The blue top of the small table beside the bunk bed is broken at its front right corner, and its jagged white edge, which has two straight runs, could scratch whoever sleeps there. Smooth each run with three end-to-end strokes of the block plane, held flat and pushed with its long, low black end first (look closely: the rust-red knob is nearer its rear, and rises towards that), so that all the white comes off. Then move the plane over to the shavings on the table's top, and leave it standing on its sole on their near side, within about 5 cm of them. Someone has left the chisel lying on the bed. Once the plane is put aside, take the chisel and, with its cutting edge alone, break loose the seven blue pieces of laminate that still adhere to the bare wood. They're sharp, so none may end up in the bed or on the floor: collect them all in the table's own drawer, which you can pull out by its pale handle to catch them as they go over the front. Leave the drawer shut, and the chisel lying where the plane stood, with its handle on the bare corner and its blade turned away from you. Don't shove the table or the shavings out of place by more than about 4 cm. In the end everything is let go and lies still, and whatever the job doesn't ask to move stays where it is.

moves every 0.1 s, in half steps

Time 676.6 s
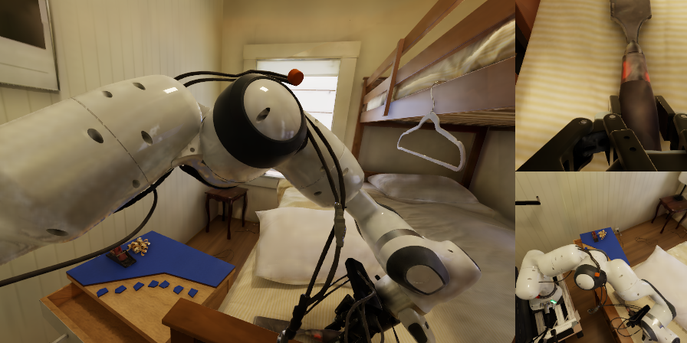C514 R553627348441580512517497599033e493508322

R486376502
R481348499
R474336494
R469334492
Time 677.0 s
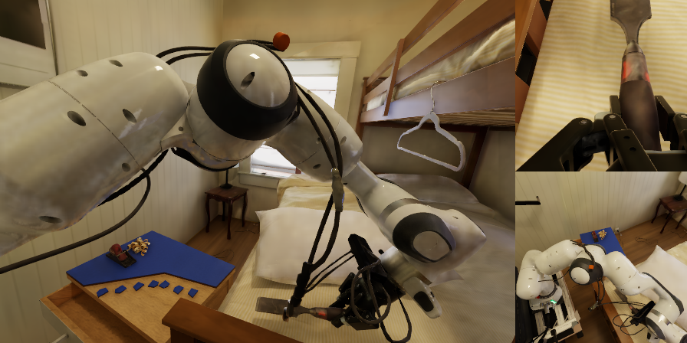C514 R554610350442581511516498599033e490500321

R464340489e455392460
R456344497503500503490e450394457
R448348505502496501490
R425362536504488499490
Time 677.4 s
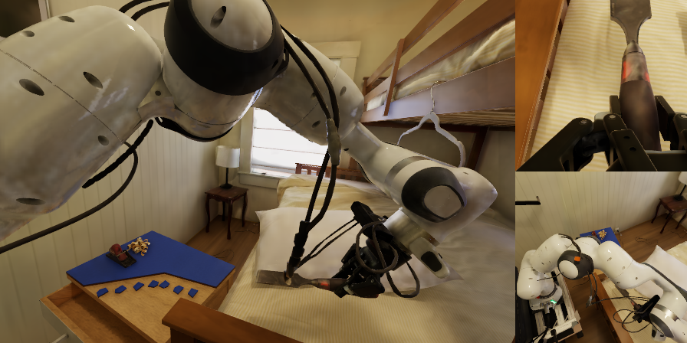C514 R552590352443581510515498599033e484489318

R404376562505480495490
R381414593504468491490
R366444611505462486490
R362474620506458484490
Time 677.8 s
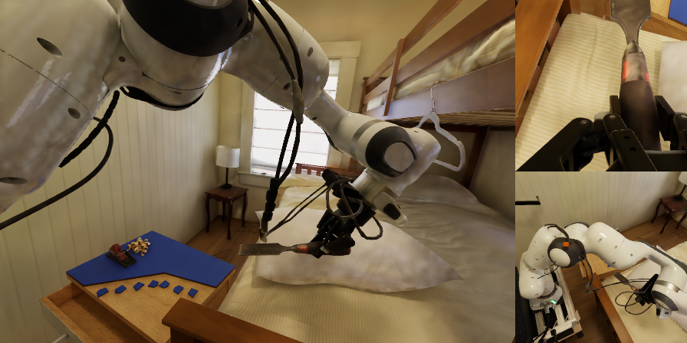C514 R538578367447584504499495600033e473480318

R364490622506456482490
R369494617506454482490
R376492613507454480490
R383490613507454480490e442474500
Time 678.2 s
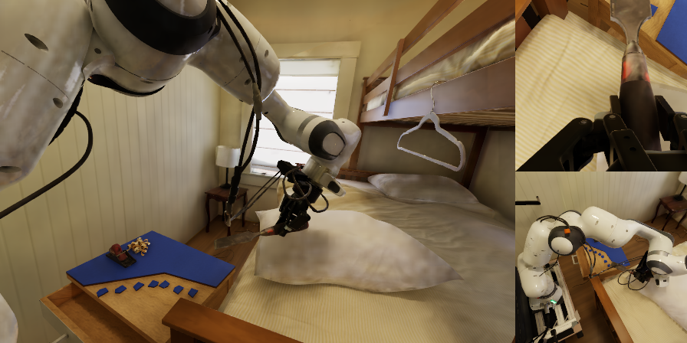C514 R519578389456589493475495597033e462477323

R384486612507454480490e450482505
R387486614507454480490
R394484616507454480490
R399494621507454480490
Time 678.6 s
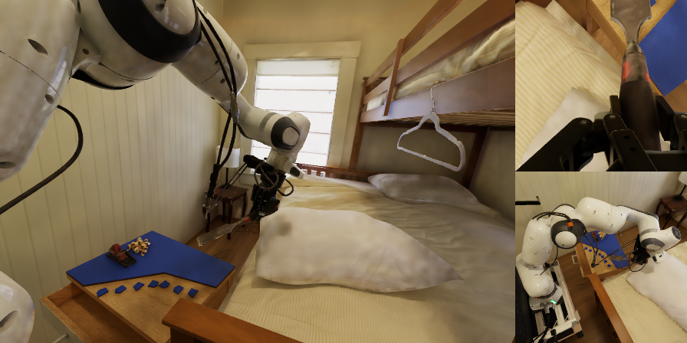C514 R500578408467593488453495588033e454476326

R406506623507452478490
R416536621509450477490
R423564619510448477490
R438596603511446479490
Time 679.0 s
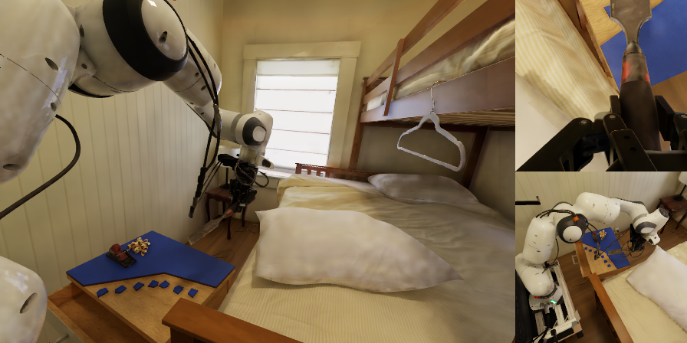C514 R483583426480597487434497575033e447481332

R451618589513442480490
R464632575514442482490
R470636568514444484490
R482624550511454487490
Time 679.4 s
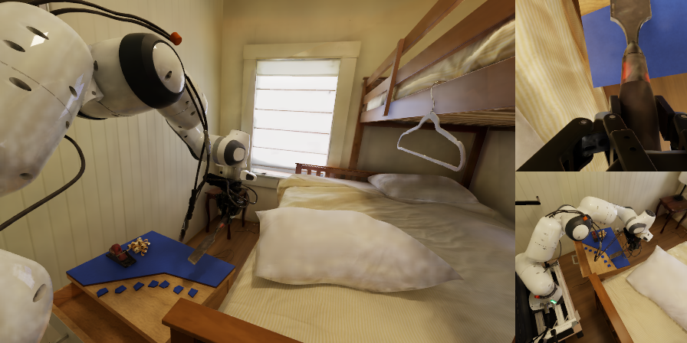C514 R474603437491599490418498557033e443490339

R493610537508464490490
R504586524504476493490e509548527
R512568515503484495490e514540521
R515538511503488497490
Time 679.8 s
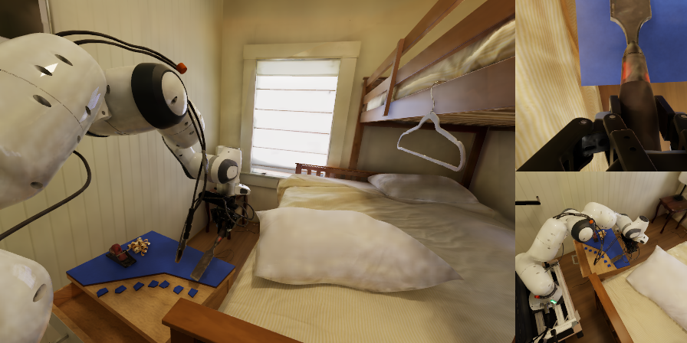C514 R472618440495599491413500549033e442497344

R517516508502490499490
R514500507502492499490
R512492507502490499490
R510492506502490499490
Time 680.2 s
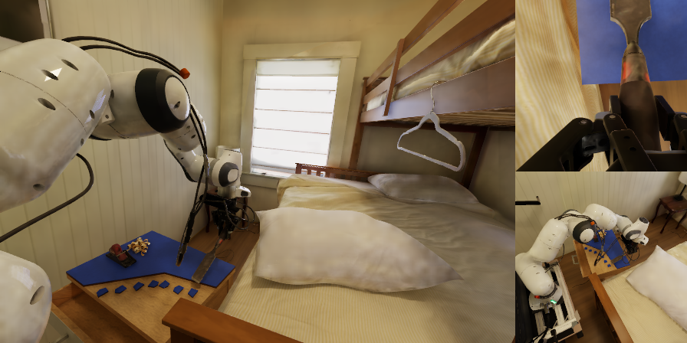C514 R473619440495600492413500549033e443498345

R509494504500490500490
R508496500500492500490
R506498498
hold
